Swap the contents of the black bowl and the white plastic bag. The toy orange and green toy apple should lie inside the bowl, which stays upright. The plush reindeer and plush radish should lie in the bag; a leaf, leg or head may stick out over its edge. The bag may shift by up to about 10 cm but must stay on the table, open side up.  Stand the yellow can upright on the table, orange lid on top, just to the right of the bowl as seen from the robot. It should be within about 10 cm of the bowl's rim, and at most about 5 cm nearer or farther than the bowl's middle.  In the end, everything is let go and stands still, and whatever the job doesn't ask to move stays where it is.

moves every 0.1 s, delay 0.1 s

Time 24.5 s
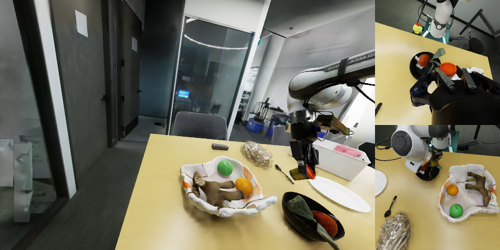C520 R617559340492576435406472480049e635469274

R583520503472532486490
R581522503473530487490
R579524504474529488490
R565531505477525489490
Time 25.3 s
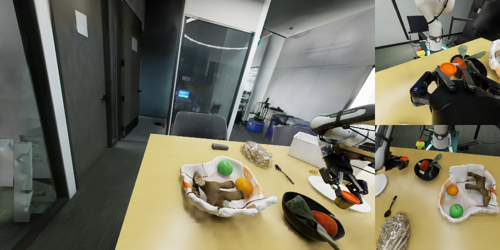C520 R662580338465547419408498538049e655492298

R493540509
R493531509
R493525508
R494520508
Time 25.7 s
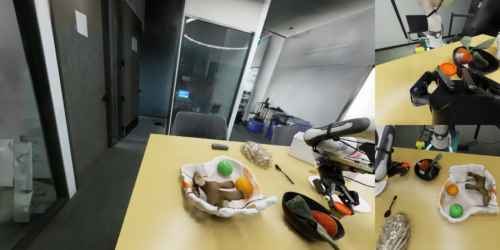C520 R663593339465544418408499539049e656500302

R494517507
R494511506
R494506506
R494502505
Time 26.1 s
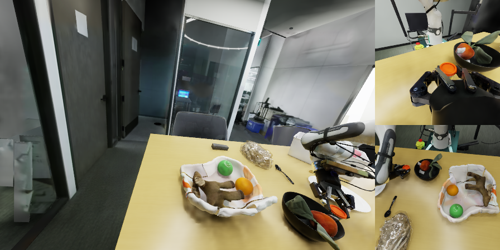C520 R663598339465545418408499539049e657503304

R494500505
R494500505
R494500505
R494500504
R495500503
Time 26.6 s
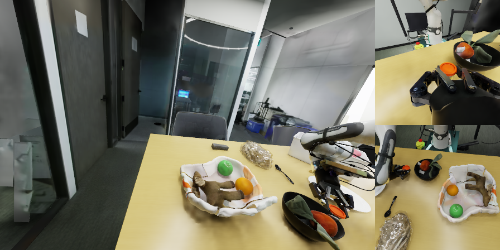C520 R662598340465545418408500539049e657503304

R497501502
hold
hold
hold
